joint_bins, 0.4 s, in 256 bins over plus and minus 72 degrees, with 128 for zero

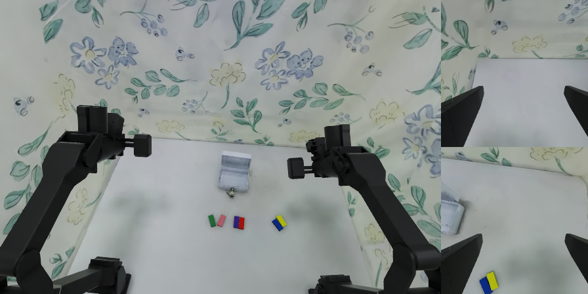R joints 7 79 73 -51 1 -1, 348 -272 216, 54 5 -84, 13 -99 2, 86. L joints -1 70 74 -45 0 -1, 349 307 293, 76 -1 -66, 0 -100 1, 86. Camera -68 7 803, 63 2 -78, 7 -100 2

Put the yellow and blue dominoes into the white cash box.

153 163 123 102 129 121 255 128 128 128 128 128 128 254
